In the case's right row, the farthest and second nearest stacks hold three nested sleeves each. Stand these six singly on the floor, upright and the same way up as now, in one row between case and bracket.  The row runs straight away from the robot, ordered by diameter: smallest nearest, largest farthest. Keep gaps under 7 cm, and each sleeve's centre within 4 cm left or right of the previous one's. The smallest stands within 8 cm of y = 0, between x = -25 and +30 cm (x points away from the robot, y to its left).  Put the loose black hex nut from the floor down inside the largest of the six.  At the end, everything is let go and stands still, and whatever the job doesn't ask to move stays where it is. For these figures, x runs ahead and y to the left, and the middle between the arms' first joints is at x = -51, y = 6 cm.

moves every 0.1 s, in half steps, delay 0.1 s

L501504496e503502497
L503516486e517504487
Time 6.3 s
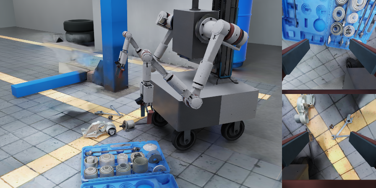C520 R456655771473596490468501595078e523644811 L506652574499600501466499594078e569631588

L510530474e535508472
L517542459499502502500e555510458
L527554448499502504500e575510446
L537562439e591506435
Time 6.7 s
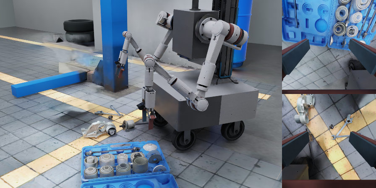C520 R456655771473596490468501595078e523644811 L510661566497600501467498594078e580632580

L548566432499500502500e603496427
L554562426501500504500e616486421
L563562425501502504500e626472416
L570556425501502503500e629454413
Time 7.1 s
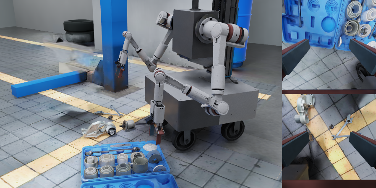C520 R456655771473596490468501595078e523644811 L519673552492600502467495594078e603629565

L575546427501500503500e627434412
L575532429501500504500e623414413
L573522435503502503500e613394416
L565510443503500503500e595378420
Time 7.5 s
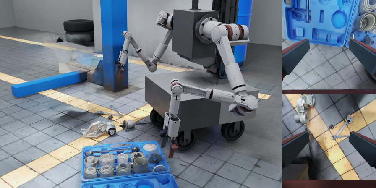C520 R456655771473596490468501595078e523644811 L532680541488599505468492594078e625616549

L556498452503500503500e576362425
L543488463503500503500e552352432
L527482472503500503500e528346440
L514480484505500504500e502344448
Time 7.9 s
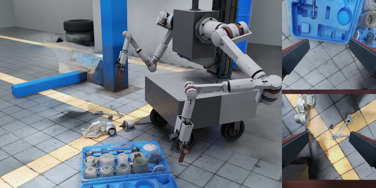C520 R456655771473596490468501595078e523644811 L541678533483598509468486593078e638584533

L499478496505500504500e479348458
L487480506505500504500e455356467
L475484516505500504500e434368476
L466490524503500503500e418384485
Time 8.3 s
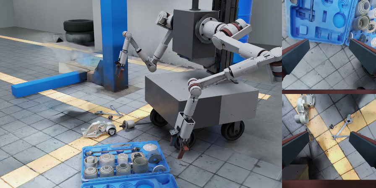C520 R456655771473596490468501595078e523644811 L538673534479597514467479592078e633558526

L461498533503500503500e407402494
L459504538505498504500e401418503
L460510541506498502500e401436509
L461514543504500501500e404452512
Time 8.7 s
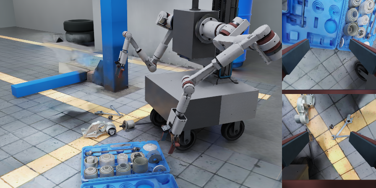C520 R456655771473596490468501595078e523644811 L528671543475595518466474590078e615538525

L466518541502500501500e412464515
L470516536501498503500e424474517
L476516530e439482516
L484512522502500501500e455490512
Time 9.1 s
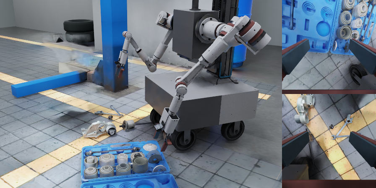C520 R456655771473596490468501595078e523644811 L520674551472594520465471589078e598530527

L490508511e474496508
L496504499e490498503
L498502495
L498502493
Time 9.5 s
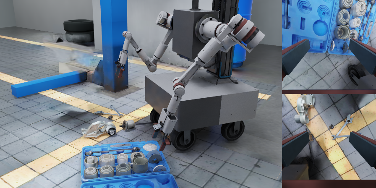C520 R456655771473596490468501595078e523644811 L519675555473594521465470589078e593529529

L498502493
L499500496
L499500496
L498502495
L498502493
L498500493
L498500495
L498502495
L500502494
L500500494
L498500495
L493504485496502501500e490500503
L477514458487502500500e469502508
L453524425477504498500e441506517
L424530409469508497500e411516527
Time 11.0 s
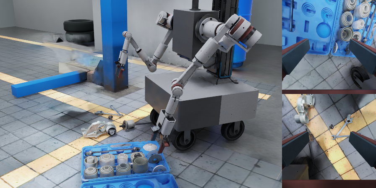C520 R456655771473596490468501595078e523644811 L516677549474595516465476591078e587530530

L389536413465512498500e390532539
L354542439463514502500e372552554
L326550482466516507500e367574569
L308558537471518511500e368596582
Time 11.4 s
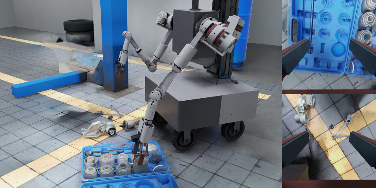C520 R456655771473596490468501595078e523644811 L490685533474596493472500596078e565538540

L303570597479518516500e381616595
L315580648489516517500e395628607
L338584684498514518500e416634614
L368578699503508520500e440630612
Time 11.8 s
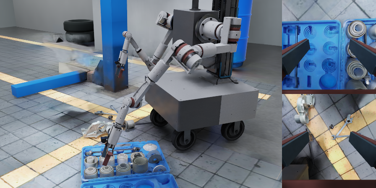C520 R456655771473596490468501595078e523644811 L445700559459590484482509598078e541564562

L403572697508504518500e461618607
L434560670510502512500e479598594
L459544630507500509500e489574572
L480526580504500506500e497544544
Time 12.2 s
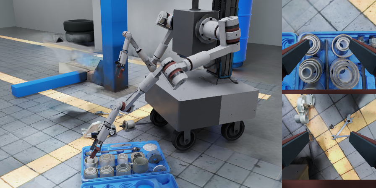C520 R456655771473596490468501595078e523644811 L430711592450586489482502598078e534583579

L494510530e498516516
L497502503
L497498497
hold
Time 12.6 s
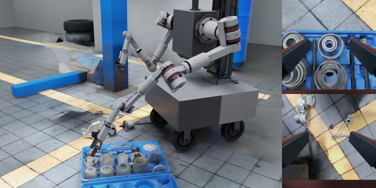C520 R456655771473596490468501595078e523644811 L429714599449586490481500598078e534587584

hold
L497500497
L497500497
hold
L498512499500502500478
L497524501500502500478
L500526500500500500484
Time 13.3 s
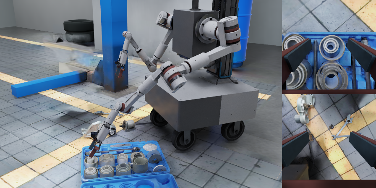C520 R456655771473596490468501595078e523644811 L428714598449585490481500598065e534588585

L501526503
L500528500
L502530501
L500522500
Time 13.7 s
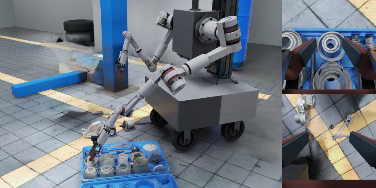C520 R456655771473596490468501595078e523644811 L428720598449585490481500598055e534593589

L500510500500500500477
L500502500500500500477
L500500500500500500485
L497500501500500500491
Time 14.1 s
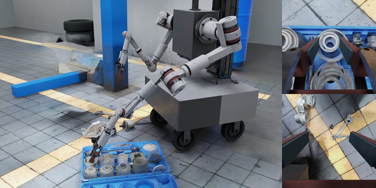C520 R456655771473596490468501595078e523644811 L429722598449586491481500598042e534595591

L498500499500500500491
L500500500499502502491
L498488499
L496478499
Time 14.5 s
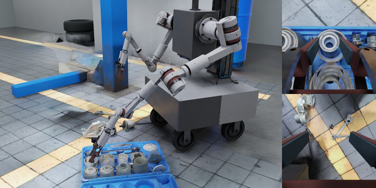C520 R456655771473596490468501595078e523644811 L429722599449585491482500598042e534594590

L497474497
L496470499
L498468499
L499470497
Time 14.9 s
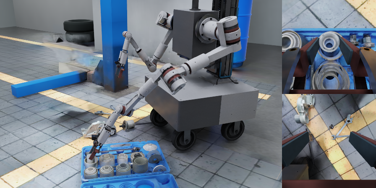C520 R456655771473596490468501595078e523644811 L429717599449585491482500598042e534591587

L497480497
L496480499
L498474499
L499468497
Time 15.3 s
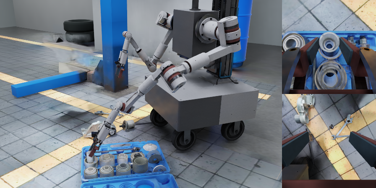C520 R456655771473596490468501595078e523644811 L429713599449585491482500598042e533587583

L497468497
L496480499
L501482504
L507478511
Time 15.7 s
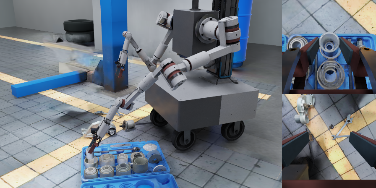C520 R456655771473596490468501595078e523644811 L429707599449586491482500598042e533582580

L505474510
L504480508
L501490504
hold
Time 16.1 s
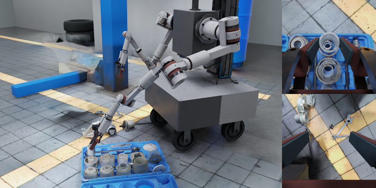C520 R456655771473596490468501595078e523644811 L430703601449585491482500598042e534580578

hold
hold
L512508526499508497490e499502504
L544530595496532492490e499512508
L588548679496562488490e502526513
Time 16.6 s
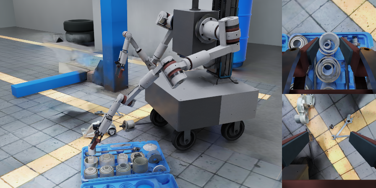C520 R456655771473596490468501595078e523644811 L432704605450586492488502599042e534581578

L633552744500584489490e504536518
L663538774503594492490e507540522
L680514773505596498490e508544524
L677486747509588503490e509540522
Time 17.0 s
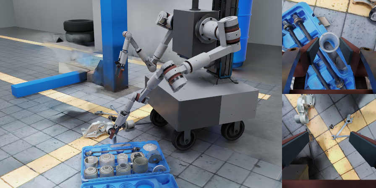C520 R456655771473596490468501595078e523644811 L461713655459589521549502587042e535587582

L650474690511568506490e507532515
L593478612509540505490e505518510
L537490543503516503490e503508503
L506498506
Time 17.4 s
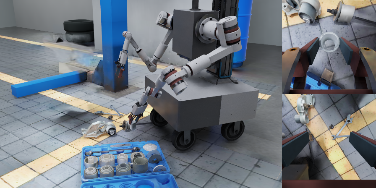C520 R456655771473596490468501595078e523644811 L487709690470586542581499559042e536593585

hold
hold
hold
L500512500
L502524501
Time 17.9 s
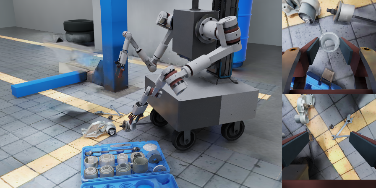C520 R456655771473596490468501595078e523644811 L486709690470586542581500558042e536594585

L503530499
L504530499
L504528501
L504530501
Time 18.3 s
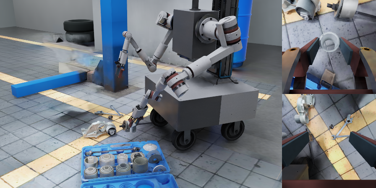C520 R456655771473596490468501595078e523644811 L487715689470586542581500558042e538598587

L504524501
L502524501
L500526500
L500530500
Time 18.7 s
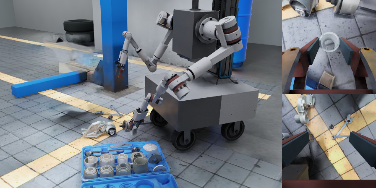C520 R456655771473596490468501595078e523644811 L487720689470586542581500558042e539601588

L502530501
L502528501
L502528501
L500528500
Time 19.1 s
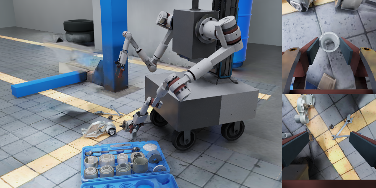C520 R456655771473596490468501595078e523644811 L487726689470586542581500558042e540605591

L500522500
L502514501
L502512501
L502508501500500500514
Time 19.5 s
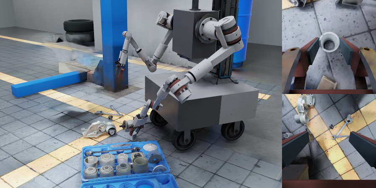C520 R456655771473596490468501595078e523644811 L487730689470586542581500559042e542607592

L500502500500500500514
L500500500500500500512
hold
hold
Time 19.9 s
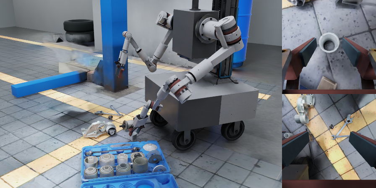C520 R456655771473596490468501595078e523644811 L487731690470586542581500558054e542607593

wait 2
L500488500
L500476500
L497470501
L498470499
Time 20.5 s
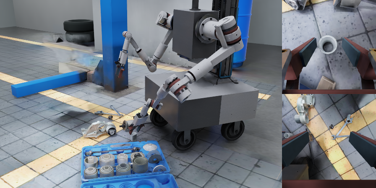C520 R456655771473596490468501595078e523644811 L487728691470585542582500558054e541606592

L500482500
L497482497500500500492
L496476494500500500492
L494472494500500500494
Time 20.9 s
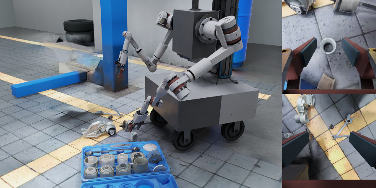C520 R456655771473596490468501595078e523644811 L487722690470585542582500557048e539602590

L496482494
L497492497
hold
hold
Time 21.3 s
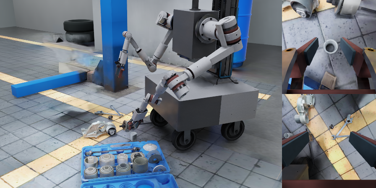C520 R456655771473596490468501595078e523644811 L486719689470585542582500558047e539600588

hold
L491502490500496500500e503502497
L462508459498488499500e503500491
L427512420496480499500e505496485
L396512382496472499500e506494479
L378508349496464499500e507492475
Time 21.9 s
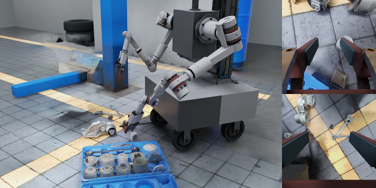C520 R456655771473596490468501595078e523644811 L476722678467587537575500566047e539600586

L368502325498458499500e508490473
L369490310501456503500e508490471
L377480300502456505500e511490470
L390474303502456505500e510490472
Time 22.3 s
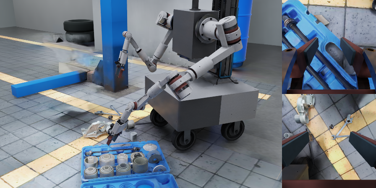C520 R456655771473596490468501595078e523644811 L449722640457587525552501586047e541598580

L408468318504458508500e509492476
L429466343504466508500e508492477
L451470378504474508500e506494483
L471480428502484505500e503496491
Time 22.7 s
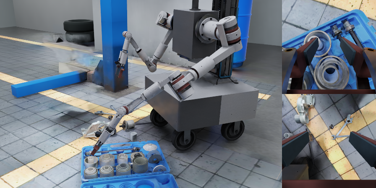C520 R456655771473596490468501595078e523644811 L430714602446583513524500597047e543596575

L489494471e501498498
L498498495
hold
hold
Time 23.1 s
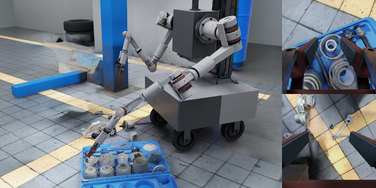C520 R456655771473596490468501595078e523644811 L429713598445583512522500598047e543595574

hold
hold
L501512503
L502524505
L502524505
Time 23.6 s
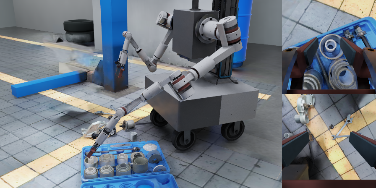C520 R456655771473596490468501595078e523644811 L429714598445583512522500598047e543596575

L501524504
L501526503
L501528503
L502524501
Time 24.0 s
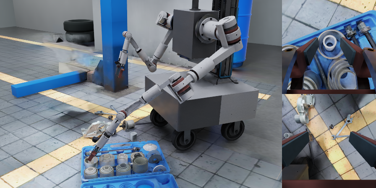C520 R456655771473596490468501595078e523644811 L429721599445583512522501598047e543601580

L501514503500498500475
L499504502500500500475
L500500500500500500483
L498498499502500501492
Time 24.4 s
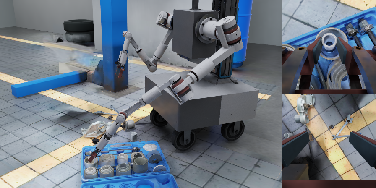C520 R456655771473596490468501595078e523644811 L429722599445583512521500598031e544603582

L500500500500502500492
L498500499500498500492
L498488499
L498478499
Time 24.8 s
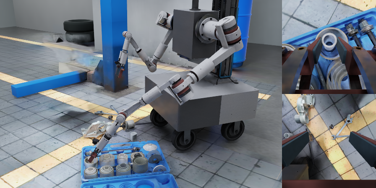C520 R456655771473596490468501595078e523644811 L429722599445583512521500598031e544602582

L496472501
L497470497
L498470499
L499470497
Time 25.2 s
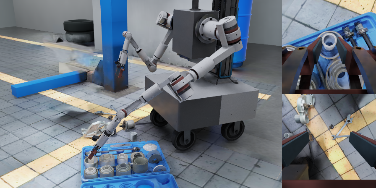C520 R456655771473596490468501595078e523644811 L429717600446583512521500598031e543598578

L499480497
L499480497
L500476500
L501472498
